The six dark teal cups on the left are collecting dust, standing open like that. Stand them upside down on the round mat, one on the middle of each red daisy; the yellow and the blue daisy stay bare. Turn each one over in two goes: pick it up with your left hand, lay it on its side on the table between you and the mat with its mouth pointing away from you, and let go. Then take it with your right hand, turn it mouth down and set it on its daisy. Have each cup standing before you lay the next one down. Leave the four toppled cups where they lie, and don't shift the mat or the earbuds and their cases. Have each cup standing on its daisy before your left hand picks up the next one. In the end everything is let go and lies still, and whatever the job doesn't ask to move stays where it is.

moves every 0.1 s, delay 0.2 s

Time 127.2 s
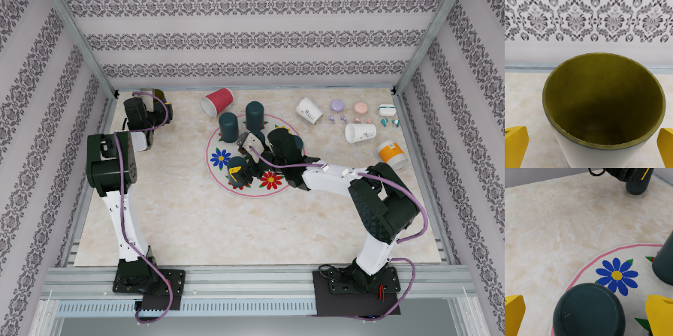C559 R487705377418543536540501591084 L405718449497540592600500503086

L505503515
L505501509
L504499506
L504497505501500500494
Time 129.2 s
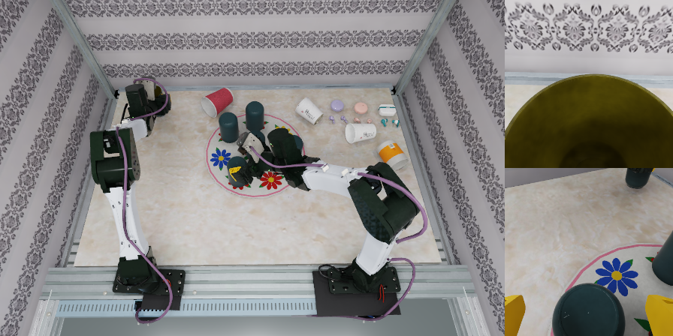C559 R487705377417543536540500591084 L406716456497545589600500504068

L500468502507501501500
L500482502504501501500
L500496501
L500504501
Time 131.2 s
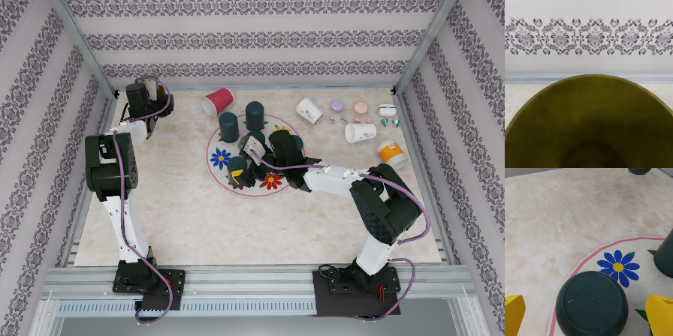C559 R489707375419546535539498592084 L413706447500546589600500500068

R522489479505494490500 L524510450482500496500
R524492477505494489500 L524513449480500496500
R524493476505494488500 L523513447479499496500
R524493475506494488500 L523512446479499496500
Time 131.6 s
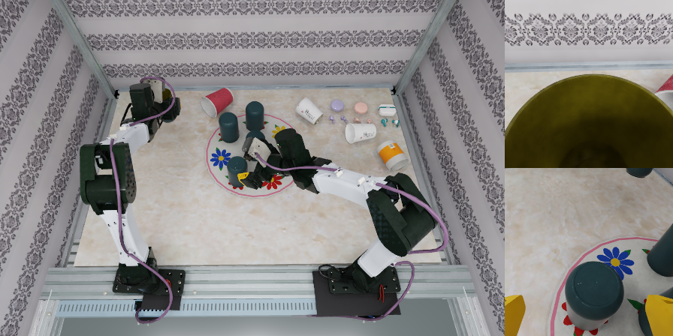C559 R494702371420549535534490593084 L422701437505552585600498495068

R525493476506494488500 L522512445479499496500
R525495476506493488500 L522514443478500497500
R525495475506493487500 L521516442478499498500
R525496475506493487500 L521517441477500498500
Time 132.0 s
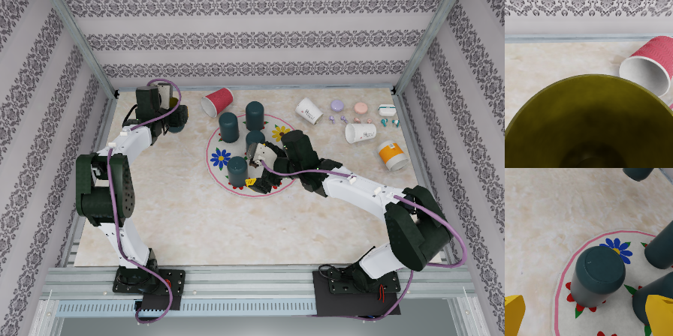C559 R499699366423554534528481594084 L430701425509563577600495493068

R525496474506494487500 L521516441477499499500
R525497474505493487500 L520516440478499499500
R524498474505493487500 L520515439478499500500
R523498474505493487500 L519514439478499500500
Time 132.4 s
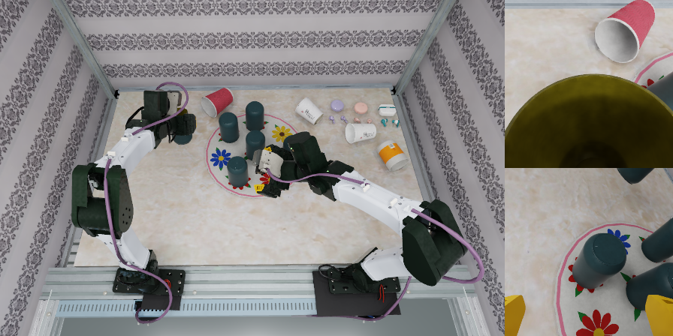C559 R505697361426558534521472594084 L438701413513573567599492490068

R522498473506493487500 L518514439478499501500
R522497473506493487500 L517513439478499502500
R521498473506492487500 L516512439479499503500
R520499472505492487500 L515511439479499504500
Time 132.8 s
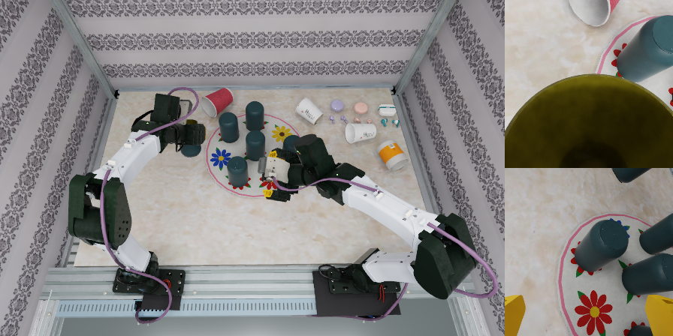C559 R511695357431563535514464592084 L447701401516581556599489487068

R520499472505492487500 L515510439480499505500
R519498472505492487500 L514509440480499505500
R519497472506492487500 L513507441481498506500
R519497473506492487500 L512506442482498507500
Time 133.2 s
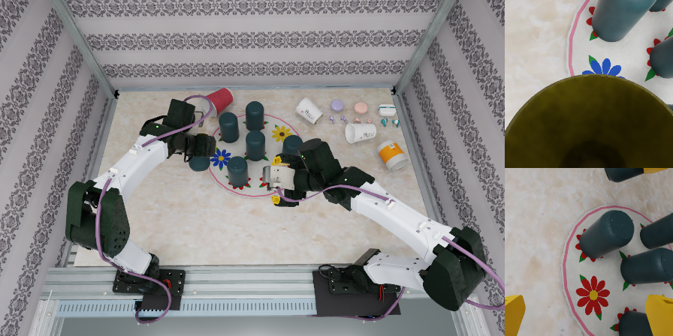C559 R515694352435567535505457590084 L456702388517588544598489484068

R519496474506492488500 L512505443482498508500
R519496474506492488500 L512503445483498509500
R518495474506492488500 L512504447483498509500
R518495474506491487500 L511506448483497510500
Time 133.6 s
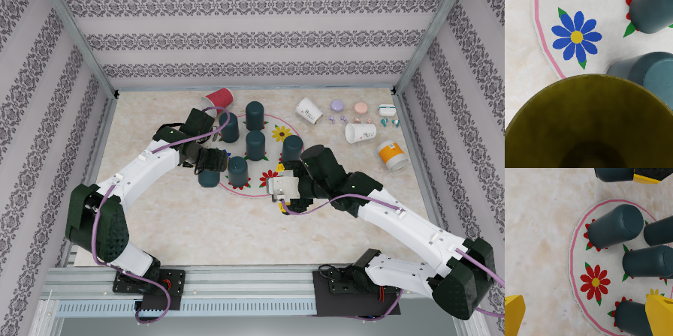C559 R519693347439571536494451587084 L465704374516594531598490481068

R518495475506491487500 L511512450481497512500
R519493476506491488500 L511517451480497514500
R518491476507491489500 L511523453479497515500
R517489477507491489500 L509525453478497516500
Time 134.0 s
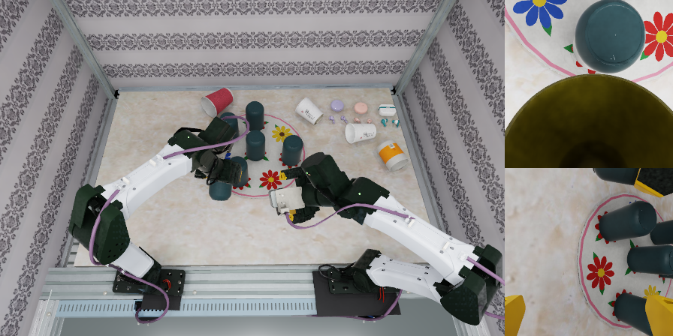C559 R523693342445575535482448584084 L475703363515597522597490477068

R516490477507490489500 L509524455478496516500
R516491478507490488500 L510523456478496515500
R516494477507489488500 L511524455477496515500
R516494477507489488500 L510525454475495515500
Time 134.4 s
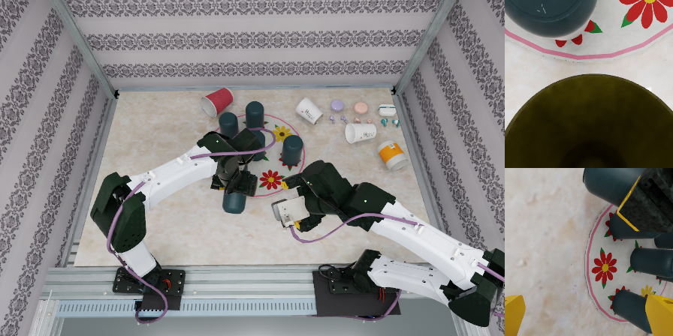C559 R525692336449578535470446579084 L486709354508599509597494476068

R515496478506488488500 L510527455474494514500
R514498479506488488500 L508529457473494514500
R512500480505487487500 L506531459473493513500
R510502480505486487500 L506533460474493512500
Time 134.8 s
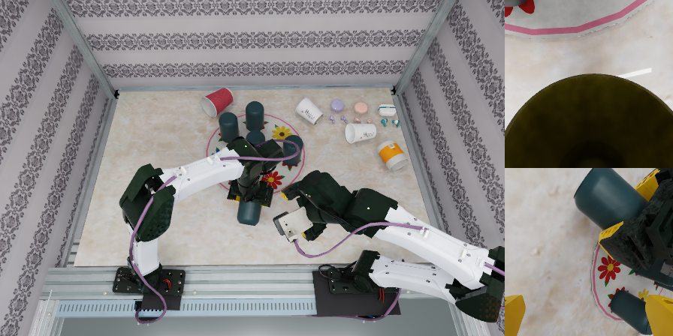C559 R527693331453582533456446572084 L496716347503600494597496477068

R508505481505486487500 L502533462475492512500
R506508482505486486500 L499532465477492511500
R503512484504485485500 L494530472482494510500
R502514485503485484500 L490529477486495509500
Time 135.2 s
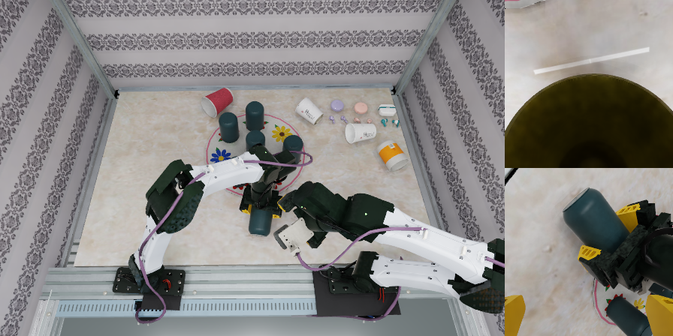C559 R526695326457585531442448562084 L503727341500597477598496481068

R501516487503485484500 L488524480489496508500
R500515487503484484500 L485523480490497509500
R498515489504484484500 L482522480491497510500
R495514491504484485500 L481521480491498511500
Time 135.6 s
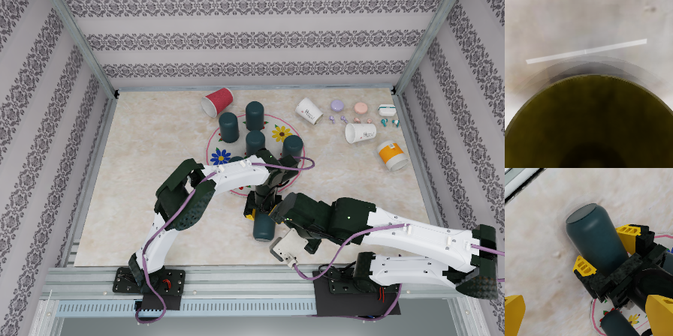C559 R523700323464589527427455552084 L506732339501596471598494484068

R492512493504483486500 L479520480490498512525
R489510495504483488500 L478519480490498512525
R485507496505483489500 L477507479492498512516
R484507496505484490500 L476491479494497512500
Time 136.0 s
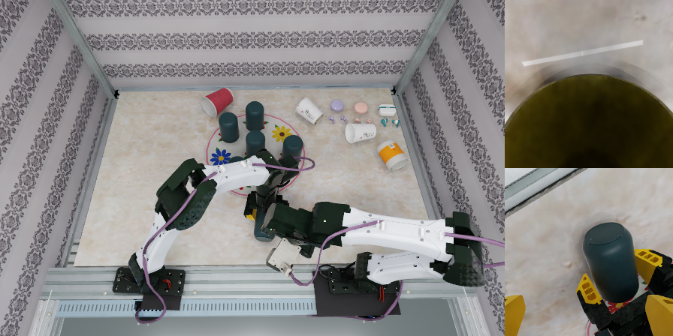C559 R521707321475594523414468539084 L507734340503596472598492484084

R485506497506485490500 L479473483501497510500
R487505498506487490500 L479458487507496509500
R491501498505489492500 L479453490509497508500
R493499499506491493500 L475448496511496508500
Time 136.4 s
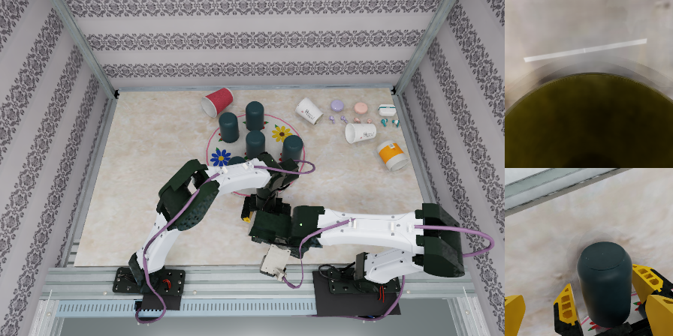C559 R515713320482596523406477526084 L506734338501596472599495485092

R495499499506492493500 L471451500512496510500
R495500499506492492500 L469451504513495510500
R497498499505494493500 L472458502511496509500
R498497501506495493500 L469458507512496508500
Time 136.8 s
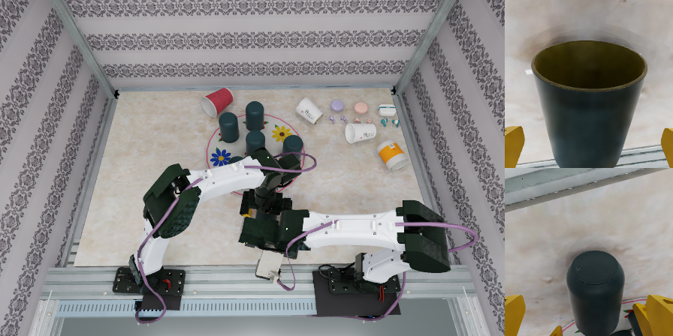C559 R511715320487596526403481518084 L506721339503599484599495487092

R499497504507495493500 L464459512513496509500
R499498505507495492500 L461457518514496509500
R501497504506495493500 L464462516512497508500
R501495506506496493500 L462461518512497507500
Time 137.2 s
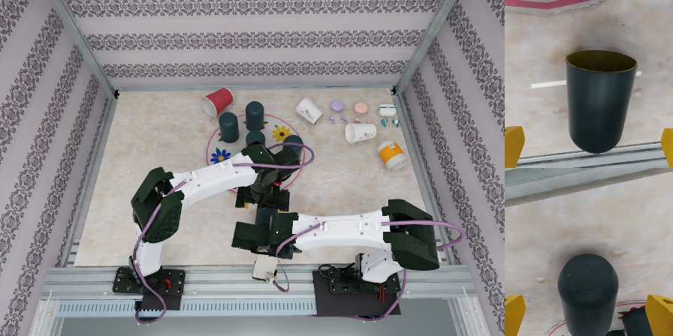C559 R509717321490595529402485515084 L503712342503600497599497489092

R501494508507497493500 L459461520513496507500
R501494510507497492500 L457459522514497507500
R504495509506497492500 L462462518512498507500
R505493508506498492500 L464465515510499507500
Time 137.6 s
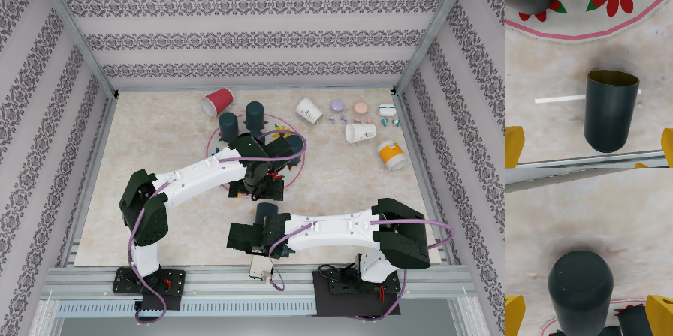C559 R507718323493594533402488513084 L498703348503600509600498492092

R506492507505498493500 L466470512508499508500
R507492507505499493500 L466473510506499508500
R509493506504499492500 L467474508505499508500
R509493505504499492500 L469475506505499507500
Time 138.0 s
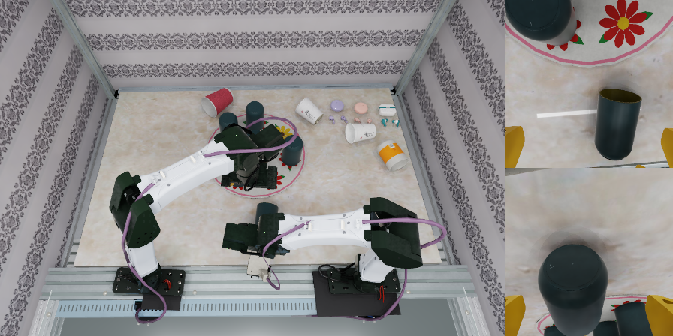C559 R506718325494593537401489512084 L494695355503598519600498493092

R510493504503499492500 L472478502504500507500
R511493505504500491500 L475483499503500506500
R512493507504501491500 L477486497502500506500
R513493508504501490500 L478487497501499506500
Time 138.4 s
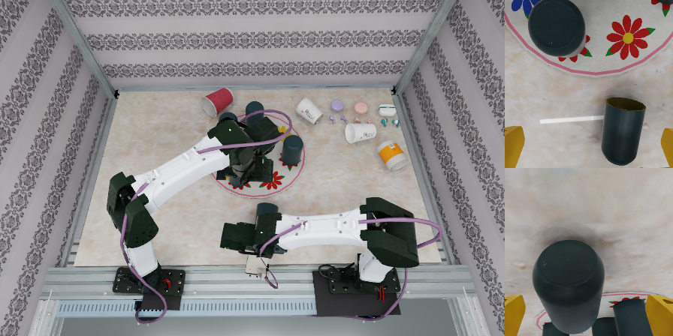C559 R505718326495592539401490512084 L491691358502597523600499493092

R515494509504502490500 L478488497501499506500
R515495508503501490500 L478488497501499506500
R515498507503501491500 L481490496501499505500
R515497505502500492500 L486493496500499504500
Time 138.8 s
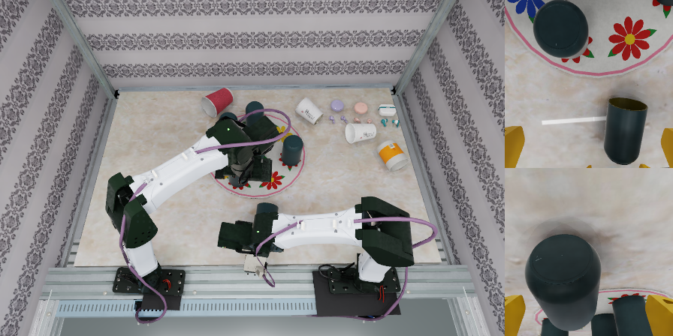C559 R504718328497591542401491513084 L490690358501597524600500493092

R515495503502500492500 L491498497499500503500
R514495502501500492500 L496501498
R514495502501500492500 L499502499
R514495502501500493500 L501502499
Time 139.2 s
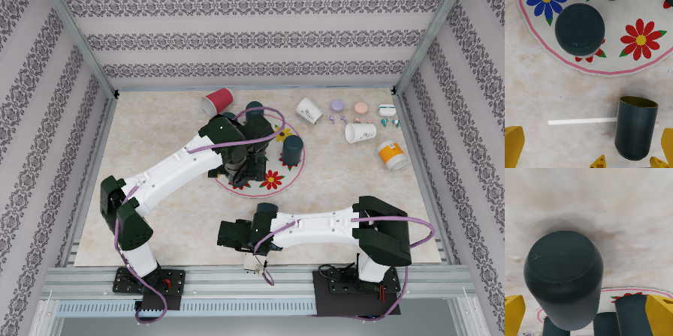C559 R505719329499590543401492514084 L486687357498597525600503494092

R514495502501500493500 L502502500
R513495501501499493500 L502502500
R512495500501499494500 L502502500
R509496499500499495500 L502502500
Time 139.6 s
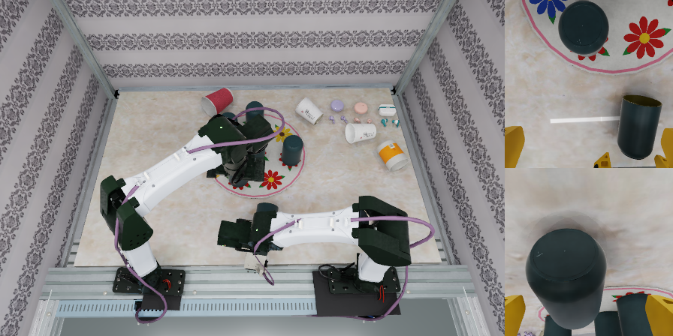C559 R505719329500590543401493514084 L485687357497597524600504494092

R507498499500499496500 L502502500
R504498499 L502502500
R502499499 L502502501
L502502500
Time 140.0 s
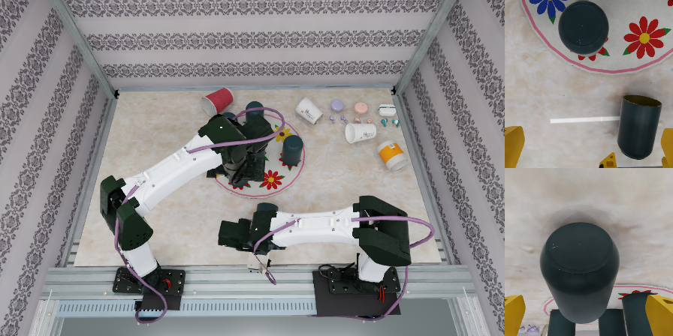C559 R508718329504590544401498514084 L485687357497597524600504494092

L502502500
L502502500
L502502500
R499508503 L501502500
R500516506
R501527511
R503539516500501501500
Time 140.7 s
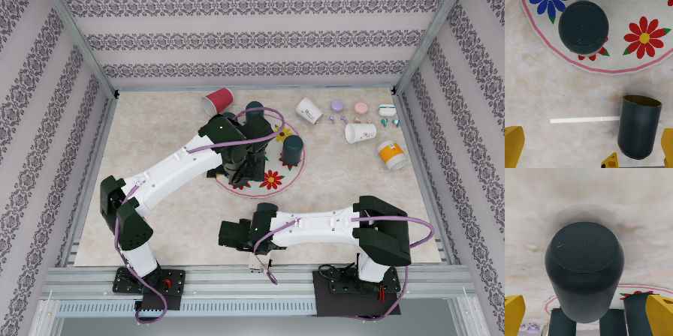C559 R508718329505590544401499513084 L485687357497597524600504494092

R502541516
R498538514
R495528510
R495521507500500503500
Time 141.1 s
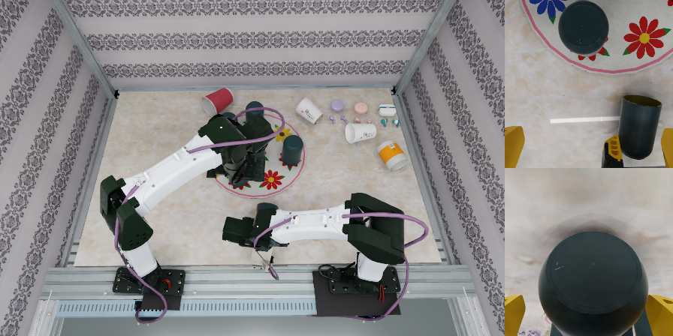C559 R510727334507590544401501514084 L485687357497597524600504494092

R497516504
R499514502
R501513501499500500494
R503512500499500500494
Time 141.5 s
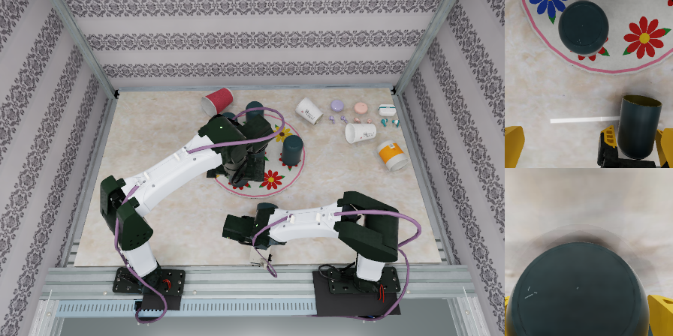C559 R509729336504589544401498514084 L485687357497597524600504494092

R503512500499500500488
R503512500499501500488
R502500500499501500488
R500487499499501500488
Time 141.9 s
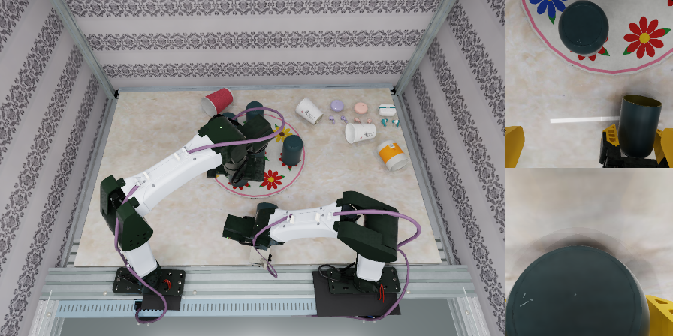C559 R509730336504589544401498513072 L485687357497597524600504494092

R500472499499500501488
R500457499499500501494
R499454499499500502494
R499456499500500502494
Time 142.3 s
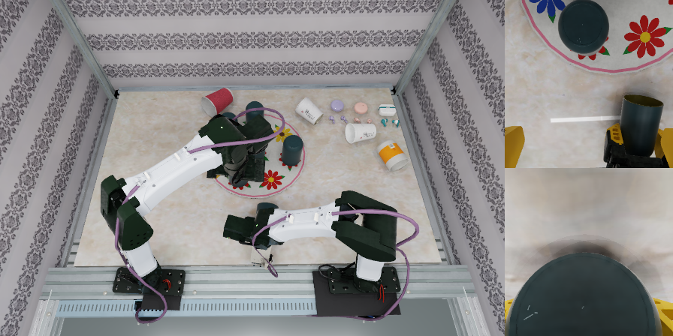C559 R509730336506590544401500514067 L485688357497597524600505494092

R503470498499500500504
R505481497
R505485497
R502485498
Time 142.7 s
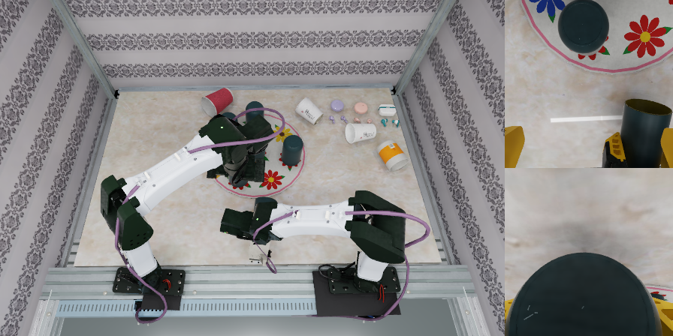C559 R508721336505589544401499514067 L485688357497597524600505494092

R500485499
R499485499
R498486499500500503500
R499490499
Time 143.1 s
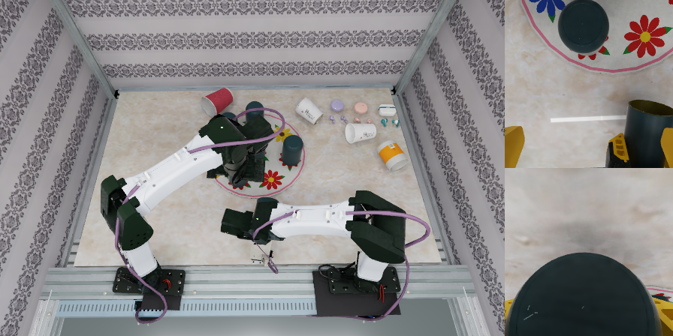C559 R509720336507590544401501514067 L485688357497597524600505494092

R500496499
hold
hold
hold
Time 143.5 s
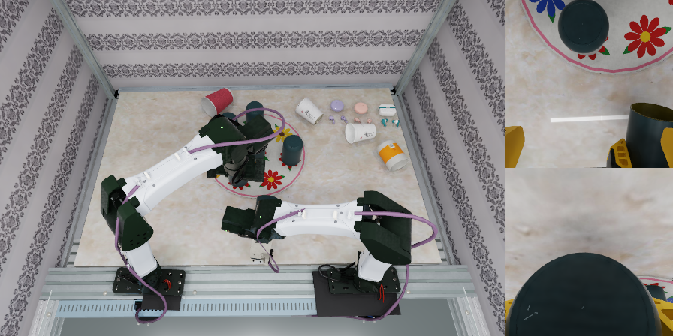C559 R509717336505590544401498514067 L485688357497597524600505494092

hold
R501500500499504504500
R503499500499508507500
R507498500498513512500
R510497500498517516500
R513499500497520519500
R511499500497522521500
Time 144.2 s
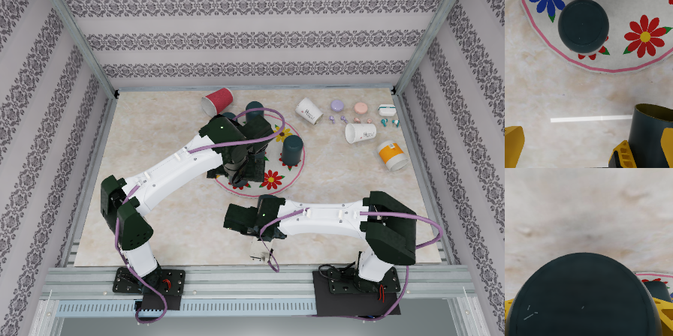C559 R511716336502591542402493519067 L485688357497597524600505494092

R509499501496523522500
R508499502496523523500
R508499503496523523500
R509499504496523523500
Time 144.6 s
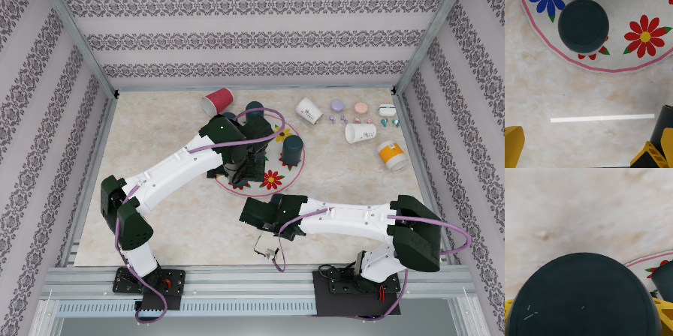C559 R518714335495592540410479538067 L485688357497597524600505494092

R508498507496523523500
R507498509495522524500
R506497511495522524500
R505497513495521525500
